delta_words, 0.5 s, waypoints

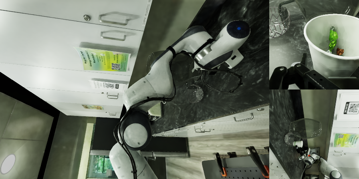R -475 506 519, -83 40 39, 43 1 90, 88. Camera 552, -83 13 53, 16 99 0

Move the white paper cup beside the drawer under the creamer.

R left 1 down 6 cw 1 tipright 1
